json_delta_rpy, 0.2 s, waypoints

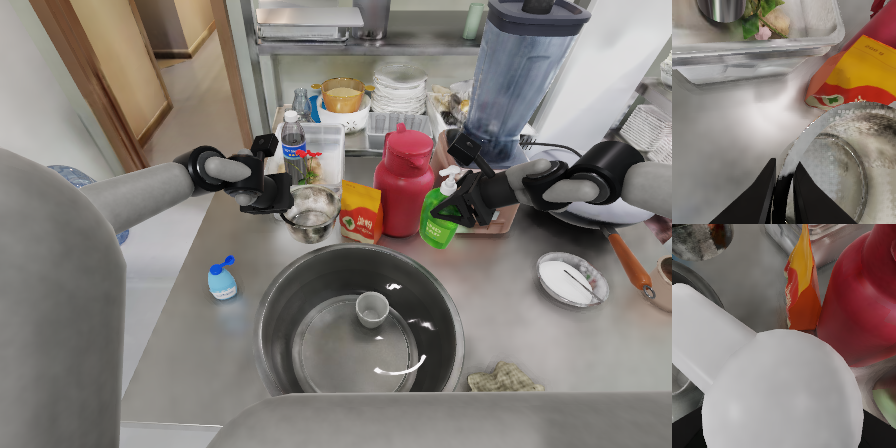R 524 -148 219, 39 62 -68, 84 -55 -2, 47. L 573 149 186, 55 -36 -75, -21 -93 29, 10. Base. Camera 67 56 645, 69 -1 -72, -1 -100 0

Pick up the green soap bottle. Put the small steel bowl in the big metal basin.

{"right": {"position": {"x": -21.4, "y": 0.3, "z": 10.7}, "rotation": {"roll": -0.2, "pitch": -0.4, "yaw": 11.8}, "grip": 0.01}, "left": {"position": {"x": -49.8, "y": -25.0, "z": 1.9}, "rotation": {"roll": -0.3, "pitch": 0.5, "yaw": -8.8}, "grip": 0.00}, "base": {"forward": -0.1, "left": 0.0, "turn_left": 0.0}}
